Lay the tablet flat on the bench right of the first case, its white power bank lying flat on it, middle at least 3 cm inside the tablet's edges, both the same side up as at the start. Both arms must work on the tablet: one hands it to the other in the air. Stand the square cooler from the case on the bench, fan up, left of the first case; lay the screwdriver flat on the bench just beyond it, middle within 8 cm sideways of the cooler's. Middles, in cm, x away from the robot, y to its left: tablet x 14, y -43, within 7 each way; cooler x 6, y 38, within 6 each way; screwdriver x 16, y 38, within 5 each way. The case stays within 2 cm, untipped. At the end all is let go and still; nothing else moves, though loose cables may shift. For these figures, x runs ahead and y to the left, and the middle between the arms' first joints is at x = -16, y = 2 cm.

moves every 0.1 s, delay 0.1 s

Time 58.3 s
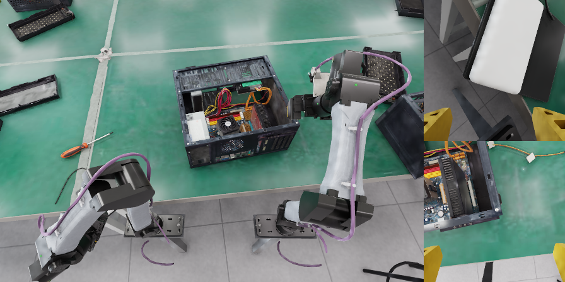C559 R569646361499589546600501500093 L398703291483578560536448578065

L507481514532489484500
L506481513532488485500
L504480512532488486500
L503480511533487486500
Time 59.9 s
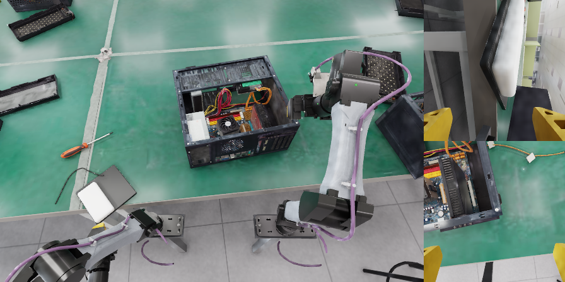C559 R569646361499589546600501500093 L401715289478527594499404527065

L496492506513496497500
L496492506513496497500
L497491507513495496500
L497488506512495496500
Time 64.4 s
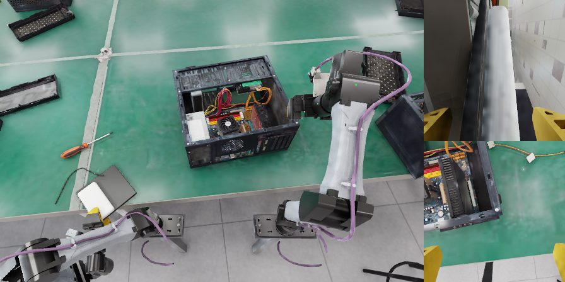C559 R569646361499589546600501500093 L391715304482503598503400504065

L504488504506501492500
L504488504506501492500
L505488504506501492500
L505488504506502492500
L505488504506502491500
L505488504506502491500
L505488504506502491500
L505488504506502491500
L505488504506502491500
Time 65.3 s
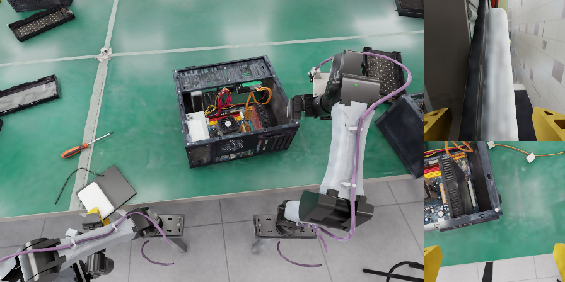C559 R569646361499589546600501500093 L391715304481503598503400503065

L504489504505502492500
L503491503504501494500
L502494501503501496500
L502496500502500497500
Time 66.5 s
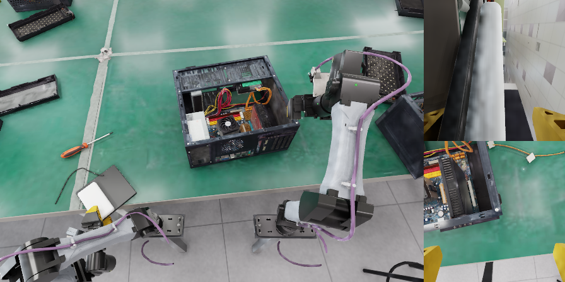C559 R569646361499589546600501500093 L392712306482499598497400499065

L500498500
hold
hold
R497500501500500504467 L500499499500500500460
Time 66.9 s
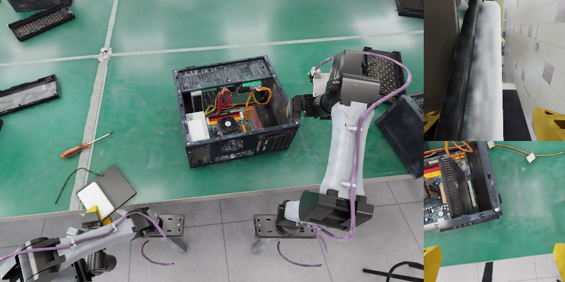C559 R569646361499589546600501500093 L392712306482499598497400498065

R494499501500500508467 L500499499500500500460
R489498502500500514484 L500498499500500500460
R485498503500499519500 L500497499501500499468
R482497503500499522500 L500494499502501497469
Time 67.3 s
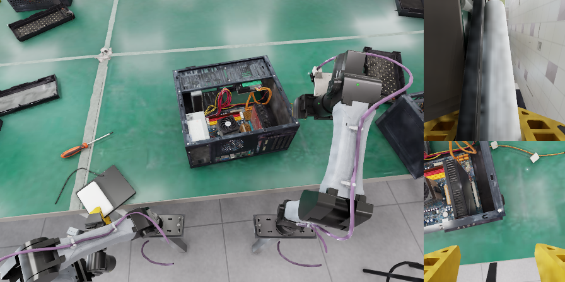C559 R569646361494588546600507500061 L392713306482500598499400500032

R479496503500499524500 L500494499502501497469
R478495502499499525500 L493481505499497497490
R478494502499499525500 L486469510496494497490
R482494500499499520500 L486468510496494497490
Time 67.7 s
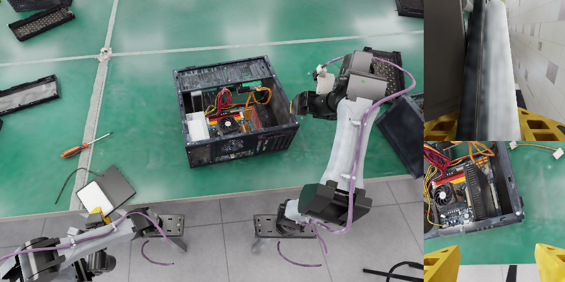C559 R565646363477586546597526500061 L392713306482501598499400501031

R482494499499499518500 L483461510496492497490
R483494499500499518500 L480460510496490495490
R484494500499500518500 L477454513496489496490
R487496500498500515500 L480463509497490497490
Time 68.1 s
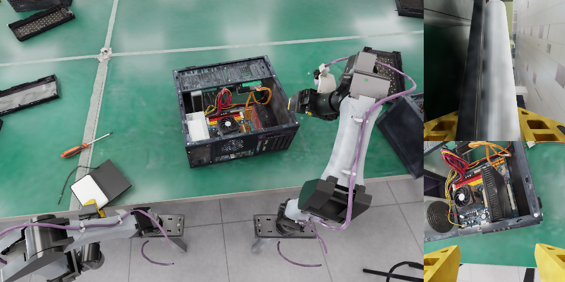C559 R562644363464580548591541501061 L389702312480511597501401511031

R485498500498499517500 L479463509500490496490
R485498499498499519500 L477461509503489495490
R485498498498500518500 L476458510503490498490
R484500498496499519500 L477449513506491501490
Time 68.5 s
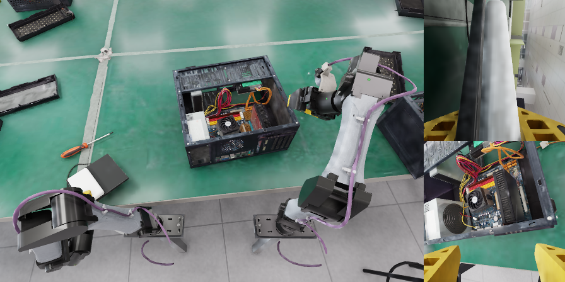C559 R560643364456576548587549501061 L389696315481519596497402519031

R484502499496499519500 L477445515509492501490
R485501499496499520500 L478440517511495502490
R487502498496500517500 L479445514513495504490
R486500499496499517500 L482442516514498506490
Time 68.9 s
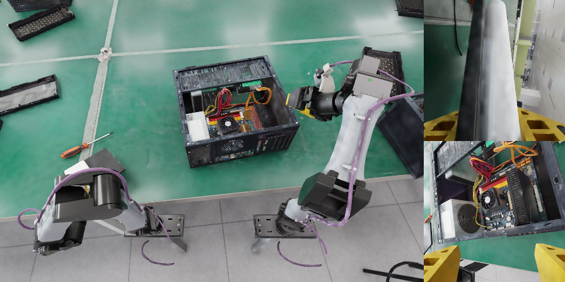C559 R557643365447570548580559501061 L388688320483526595490404524031

R486500499497499518500 L484436520515501509490
R486499500497499519500 L487428526515504512490
R488500499496500517500 L486431521515504515490
R488499500497500517500 L488427522516506516490
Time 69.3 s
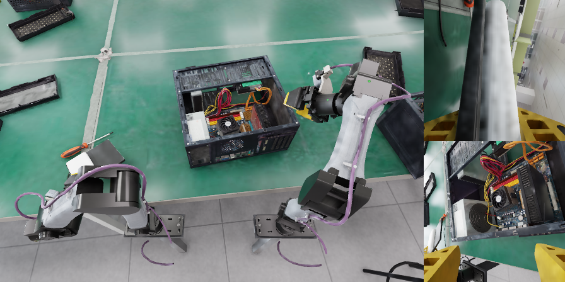C559 R555643365440564547573568501061 L389682327487527595483405525031

R488498501498500518500 L491425525517509517490
R490499501498500515500 L491431521517508518490
R490497502499500515500 L495426523517509519490
R491496502500499513500 L494430518518508520490
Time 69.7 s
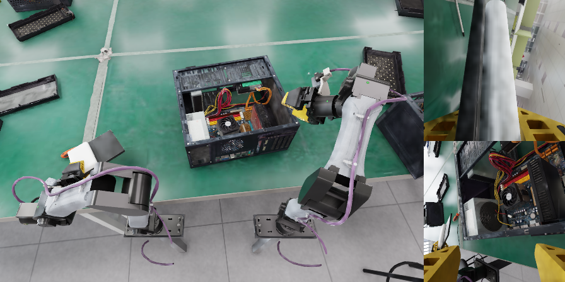C559 R553643364433559546566575499061 L389676333493527596479406525031

R491496503500499515500 L499424524518512522490
R493496502500500512500 L498429519518511522490
R492497503500500514500 L503424523519513523490
R493497502499500512500 L501430517519511523490
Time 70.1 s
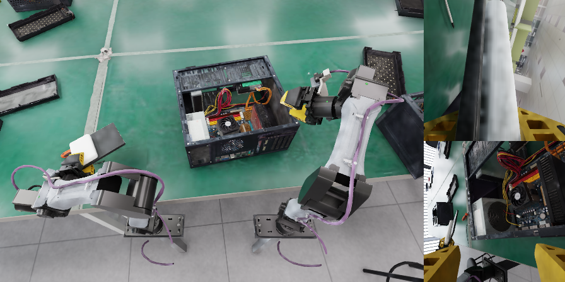C559 R551642365429553546560580499061 L391671338499526596478406525031

R492496502500500514500 L507423523520514523490
R494495502500500512500 L503427517520512523490
R494496502500500511500 L503428515520512524490
R493495502500500512500 L510425518521515525490
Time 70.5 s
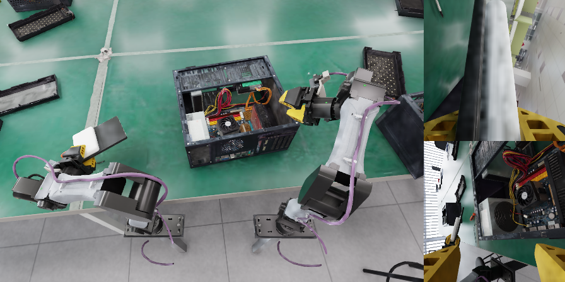C559 R550642365425548546554584499061 L392668342504525597477406526031

R493496501500500511500 L510427516521514525490
R492495501500499513500 L519424522522518524490
R493494501501499511500 L514428515522515524490
R491493501501499513500 L520423520523518524490
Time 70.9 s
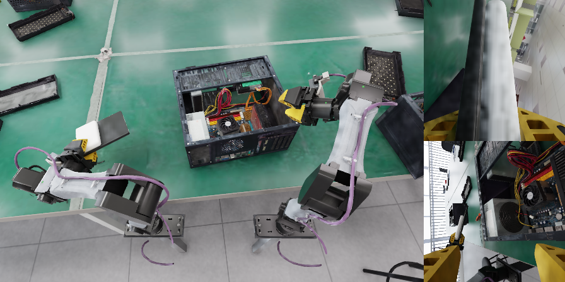C559 R549642366423544546549587498061 L395664347511524596478406526031

R492495500500499512500 L515425515523515524490
R494495500500499510500 L512428511523513525490
R495493499501500509500 L509429507523512525490
R492493500501500511500 L519426513524517525490
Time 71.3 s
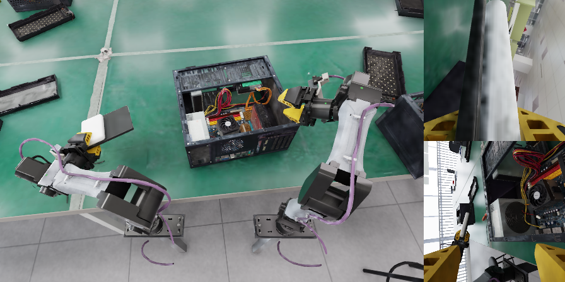C559 R548642366420540546544590498061 L398662351516523596479406526031

R492494500501499511500 L519428513524517525490
R493493498501499509500 L517430510524515524490
R492490498502499511500 L522428511525517524490
R492491498502499510500 L520430509525516524490
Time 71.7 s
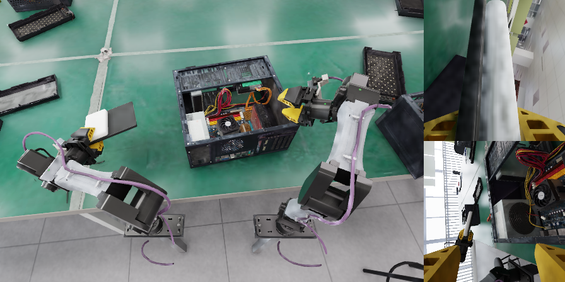C559 R548643367419536546539592497061 L401659354521522595481405526031

R490491498502499513500 L530427515525520524490
R491490497502499510500 L525429510525518524490
R491489496502499509500 L521431507525516524490
R490488497503498511500 L526427509526518524490
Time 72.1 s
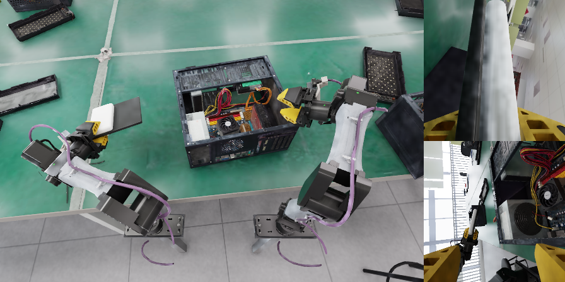C559 R547643368417531547533594496061 L407657358529520594482405526031

R490490497502498510500 L523429507526517524490
R491491496502498509500 L522430505526516524490
R489490497502498511500 L526426507527518524490
R489490496502497510500 L524428506527516525490
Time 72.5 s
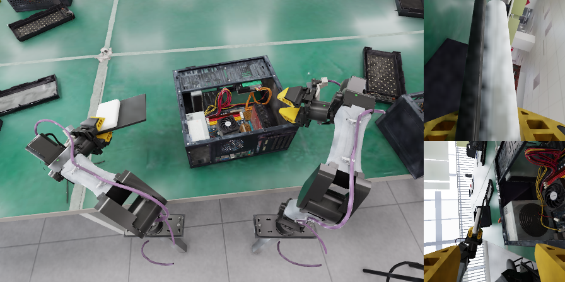C559 R547643368416527547529596496061 L410655361534518592482405525031

R490490496502497508500 L522430503527515524490
R490489497503497510500 L527426506528517524490
R491490497503497509500 L524429503527516524490
R491491496503497509500 L524432502526516523490
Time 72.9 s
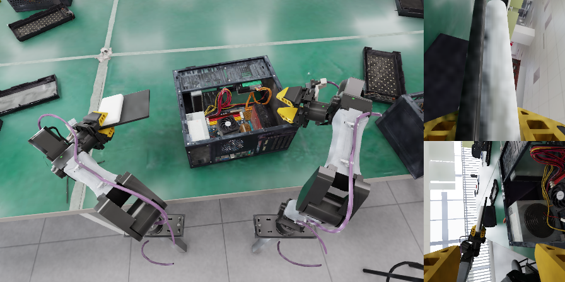C559 R545642368415523548524597495061 L413653364539516591485404524031

R490488497503497509500 L531430502527519523490
R491490496502497508500 L527431501527517523490
R491490496502497507500 L523432499527516522490
R491490496503497508500 L528433500528518521490
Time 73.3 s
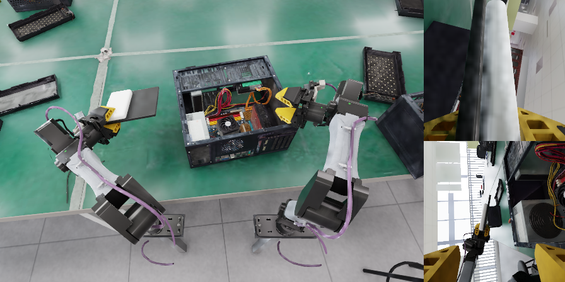C559 R545642368414519548519598495061 L420650367547515587488404523031

R490491496503497510500 L537431504528521520490
R490490495503496508500 L533431503529520520490
R492487497504496508500 L538432499530522519490
R492488498504496508500 L542434495530523518490
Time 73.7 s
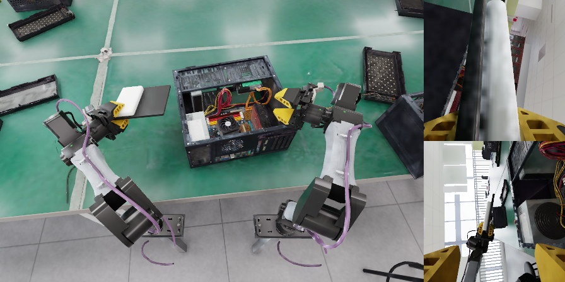C559 R543642368414514549514599495061 L427648369556513582489403523031

R492491496503496506500 L535437493530520518490
R492489496503496506500 L538437492530521517490
R492488496504496505500 L541438487531522516490
R491491495503496505500 L548440484532525515490
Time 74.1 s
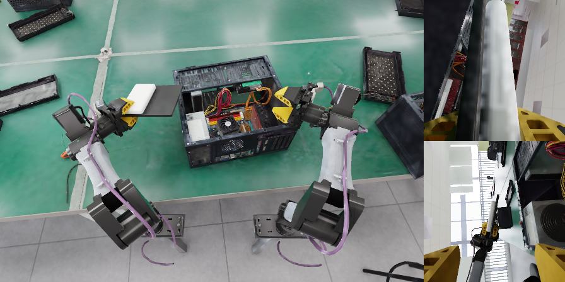C559 R543642369414510550508600495061 L436647371566512574492403523031

R492490495503495504500 L541440483532522515490
R493489496504495504500 L540441480532522514490
R493492495503496504500 L543443478533523512490
R492494494503496504500 L550445476533525511490
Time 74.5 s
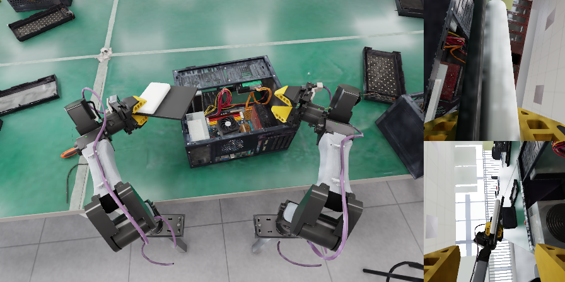C559 R542641369413506549505600495061 L446646370575510565494403522031

R492491494504496503500 L541446477533522511490
R492490494504496502500 L538448475532521509490
R493490494504496502500 L540451476532522508490
R492492494503496502500 L547453475532524507490
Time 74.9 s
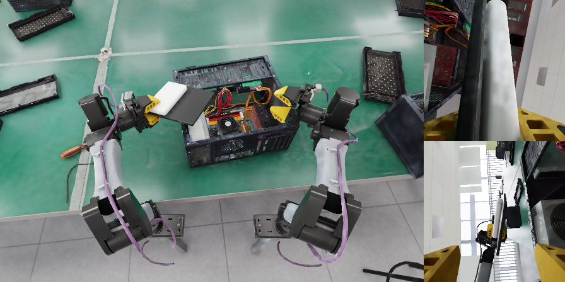C559 R542641369413503549501600495061 L457644368584508553497402520031

R492494494503496502500 L550455474532526506490
R493494494503496501500 L548455474532525504490
R494495494503497500500 L543454476532523503490
R494496494503497500500 L538456478531521501490
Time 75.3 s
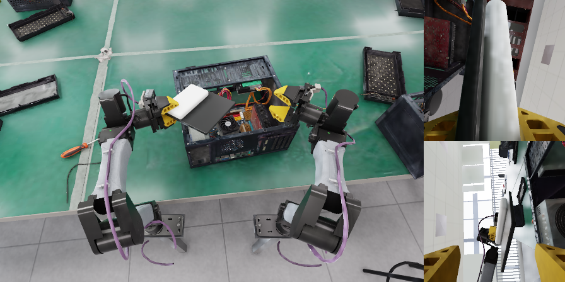C559 R541640369413501548499600496061 L472644365593507535501402518031

R495498494502497500500 L529457481531518501490
R495499494502497500500 L523459484530515500490
R495498495502497499500 L519458485530514500490
R495499495501497499500 L517456485531513499490
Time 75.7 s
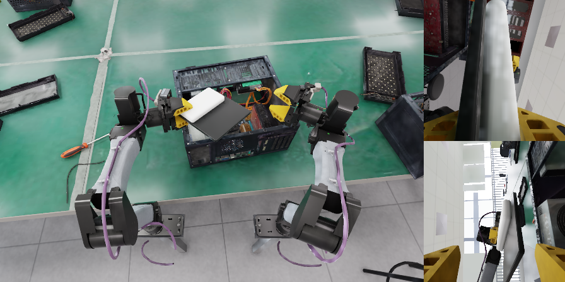C559 R541639369412500548498600497061 L482644362597506522502401517031

R495500495 L514455486531511499490
R495499495 L512454487532510498490
R495498495502498499500 L511454487532510498490
R495497495502498499500 L511454487532510498490
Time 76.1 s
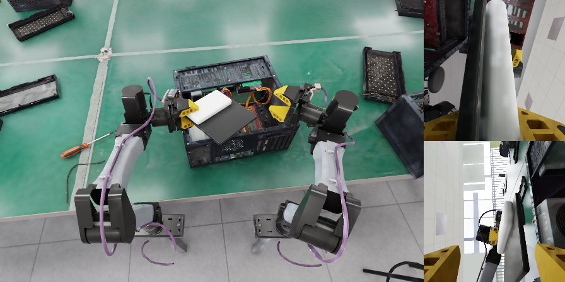C559 R541640369412500548498600496061 L487645361599505516503401517031

R495497496502498499500 L510455487531509497490
R495497496502498499500 L509454488531509497490
R495497496502498499500 L506453489531507497490
R495497496502498499500 L503455489531506497490
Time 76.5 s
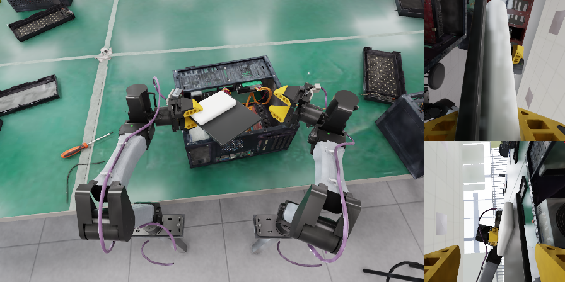C559 R541640369412500548498600496061 L489645361599505512503401516031

R495497496502498499500 L501454489531506497490
R496497496 L501454489531506497490
R498498497 L501455489530506497490
R499499498 L501455489530506497490
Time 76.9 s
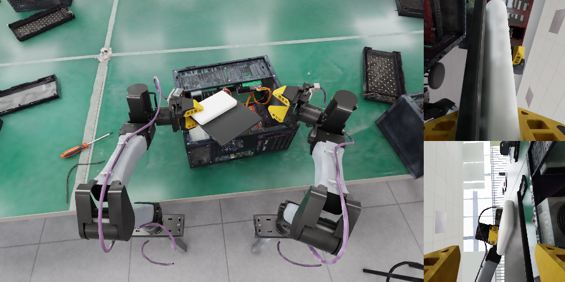C559 R540639368412500547499600498061 L490645361599505512503401516031

L501455489530506497490
L501455489530506497490
L501455489530506497490
R493505495500497500500 L501455489534506498490
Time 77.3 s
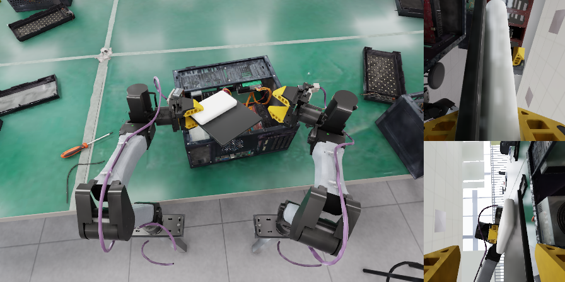C559 R540639368411500546499600498061 L490645361599505512503401516031

R486509490500495500500 L501455489538506498490
R477517483499492501500 L501455489542506498490
R472523479499490501500 L501455489544506498490
R471523479499489501500 L501455489541506498490
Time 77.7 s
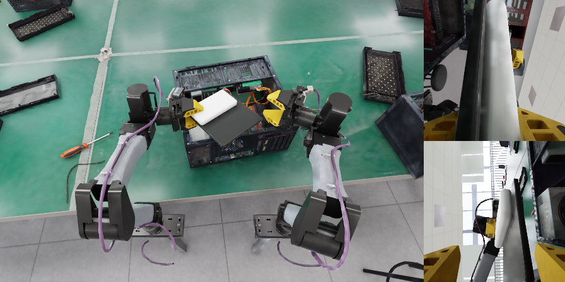C559 R533643363408500539499600497061 L490645361599505512503401510031

R474517481500490500500 L501455489539506498490
R480512485501493500500 L501456488536506498490
R484509488502494500500 L501456488534506498490
R486508490501494500500 L501456488533506498490
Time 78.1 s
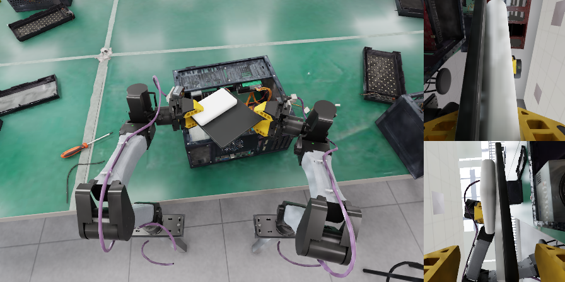C559 R526647358404500530499600496061 L490645361599505512504400504031

R487506492501495500500 L501456488532506498490
R490504494500496500500 L501456489531506498490
R492505495500497500500 L501455489530506497490
R493505496500497500500 L501454489530506497490
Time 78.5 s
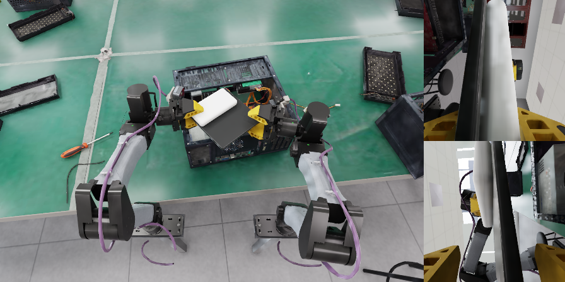C559 R521647355403500523499600496061 L490645361599505512505400502031

R492505495500497500500 L501454489530506497490
R492505495500497500500 L501454489530506497490
R492505496500497500500 L501454489530506497490
R495505498500499501460 L501454489530506497490
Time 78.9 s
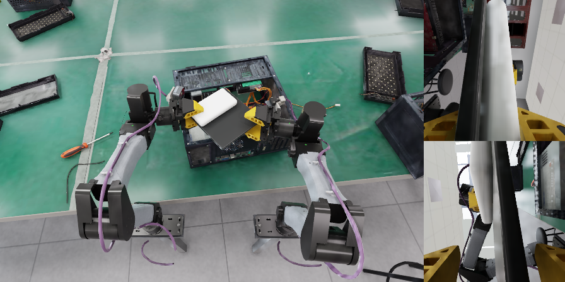C559 R519647354402500519500600496061 L490645361599505512505400502031

R498505499500500500460 L501454489531506497490
R500505501500501500460 L501454489531506497490
R501503501500501500479 L501454489531506497490
R501502501500501500492 L501455489530505497490
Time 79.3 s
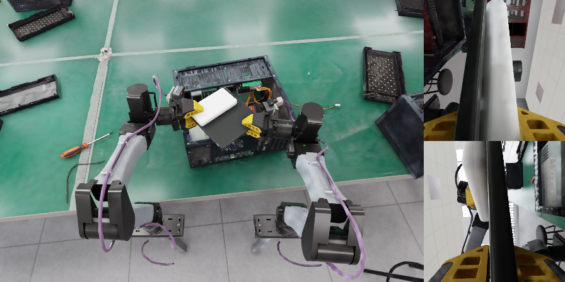C559 R518648353402500518500600496010 L490645361599505512504400502031

R501502501500501500492 L501455489530505497490
R501502501500501500492 L501455489531505497490
R501503502 L501455489531505498490
R501503502 L501455489530505498490
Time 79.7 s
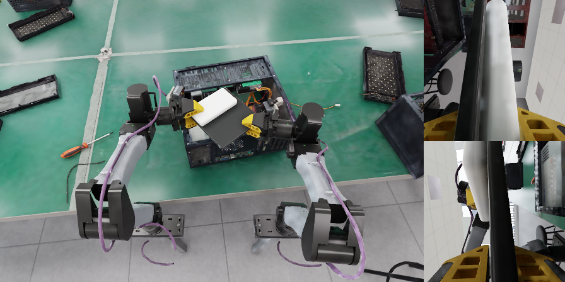C559 R518648353402500518500600496010 L490645361599505512504400502031

R501503502 L501455489530505498490
R501503502 L501455489530505497490
R501502502 L501455489531505497490
R501502502 L501455489531505498490
R501502502 L501455489531505498490
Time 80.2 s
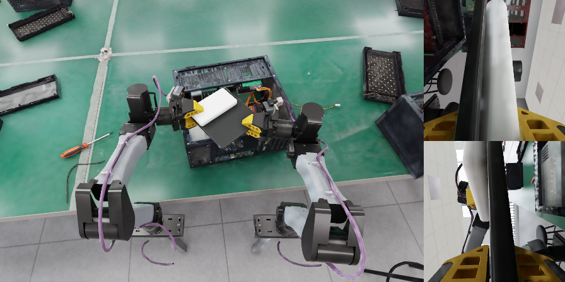C559 R518648353402500518500600496010 L490645361599505512504400502031

R501502502 L501455489531505498490
R501502502 L501455489531505497490
R500502501 L501455489531505497490
R500502501 L501455489531505498490
R500502501 L501455489530505498490
R500503501 L501455489530505498490
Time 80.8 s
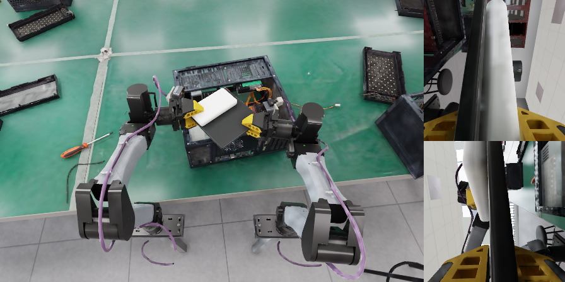C559 R518648353402500518500600496010 L490645361599505512504400502031

R500502501 L501454489530505497490
L501454489530505497490
L501454489530505497490
R500502501 L501454489530505498490
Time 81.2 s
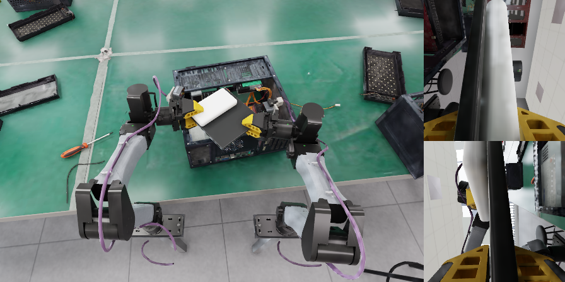C559 R518648353402500518500600496010 L490645361599505512504400502031

R500502501 L501455489530505498490
R500502501 L501454489530505497490
L501454489530505497490
L501454489530505497490
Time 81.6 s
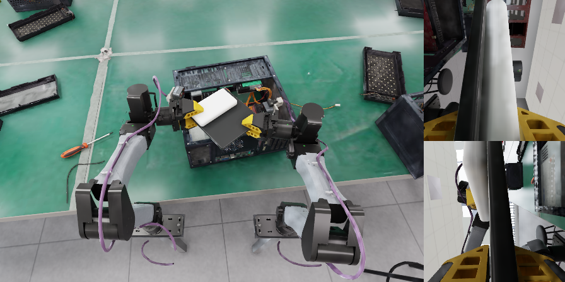C559 R518648353402500518500600496010 L490645361599505512504400502031

L501454489530505497490
L501454489530505497490
L501455489530505497540
L501455489530505498540
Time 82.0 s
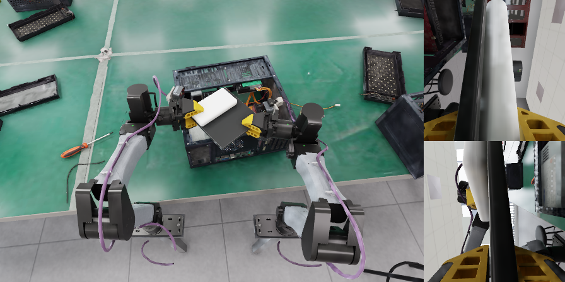C559 R518648353402500518500600497009 L490645361599504512504400502035

L501455489530505498540
R500493499504500500492 L501458490528504498524
R500491499505500500492 L501457490528504498518
R500490499506500500492 L501461491526503498507
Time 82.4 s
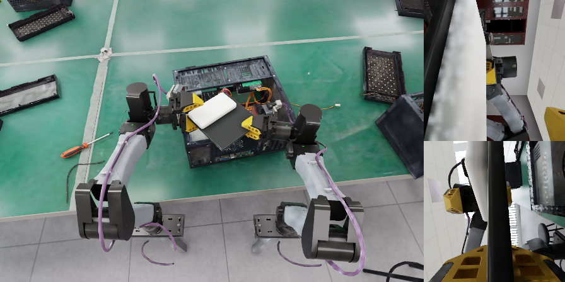C559 R518651353402501518499600491009 L490643360599504510504400498089

R500488500506500500492 L501462491526503498500
R500488500507500500492 L501462491526503498500
R500488500507500500492 L501462491526503498500
R500488500507500500492 L501462491525503498500
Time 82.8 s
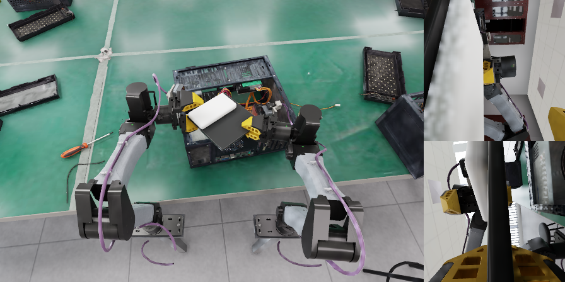C559 R518651353402501518499599490009 L490643360599503510504400497092

R500488499507500499492 L501462491525503498500
R513481504508505499492 L500463491525503498500
R525474509508510499492 L501463491525503498500
R524473509507509499492 L501463491525503498500
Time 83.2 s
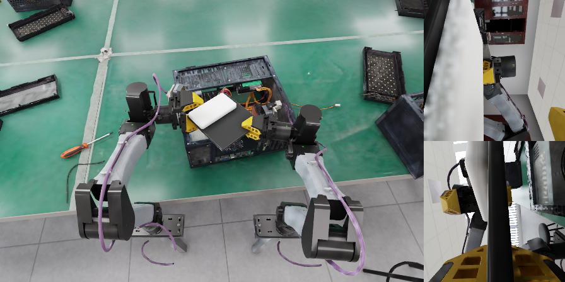C559 R520651354402501519499599490009 L490643360600503509504400497093

R529466512508512499492 L500463492525502498500
R530458511510512498492 L500464492524502498500
R534450511512513497492 L500464493523502498500
R526451506513510496492 L500465492522502498500
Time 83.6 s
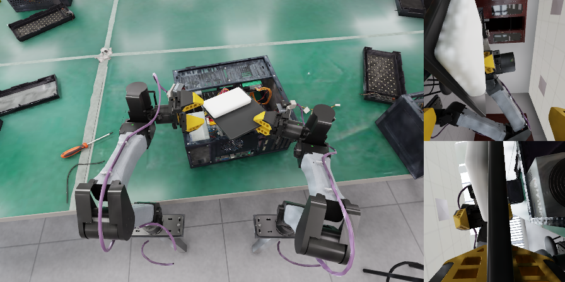C559 R531649360407501536496599486009 L490642360600503508503400494093

R526453504512509496492 L500465492522502498500
R527455503512509495492 L500466493521501498500
R532453504512511495492 L499466493521501498500
R527456503513509494492 L499467493521501499500
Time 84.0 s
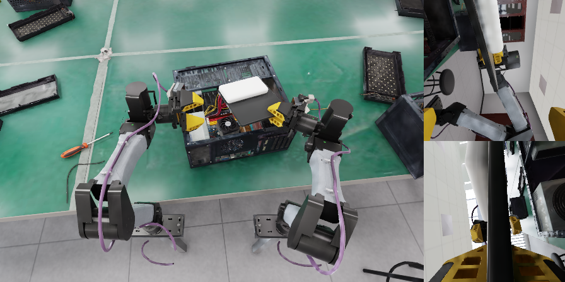C559 R540644364412501547494599486009 L490642360600503508503400494093

R527460503512508493492 L500468493522502499500
R531464504510508494492 L500468493523502500500
R537466506510509494492 L500469494523502501500
R530469503510507494492 L500471494522502501500
